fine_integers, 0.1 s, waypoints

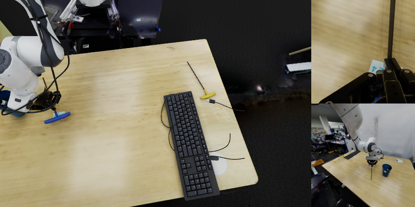R 611 -121 43, -7 -2 -100, -47 88 1, 5. Camera 995 311 820, -45 1 -89, 2 100 1
61055,-12069,4292,7384,-29749,92,492

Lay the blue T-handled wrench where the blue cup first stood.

62568,-12607,3606,7473,-30042,139,0
